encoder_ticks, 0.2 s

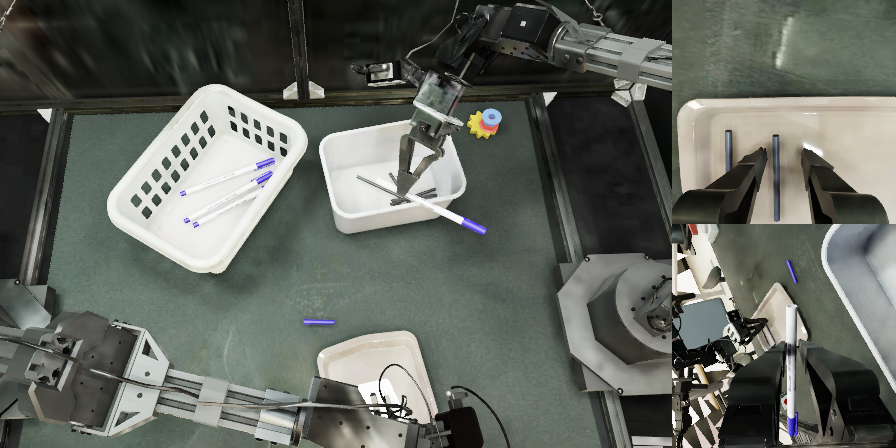R joints -52 11 16 48 83 -32, 164 -137 172, -62 47 -63, 52 -35 -78, 8. L joints -16 59 -52 1 85 -25, -148 -81 18, 0 0 -100, 98 18 0, 26. Camera -154 -27 796, 40 -2 -92, -5 -100 1
1461,2177,2230,2595,2987,1680,8,1867,2721,1454,2058,3015,1765,26

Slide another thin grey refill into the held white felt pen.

1517,2174,2204,2534,2961,1687,0,1863,2715,1461,2059,3017,1757,26
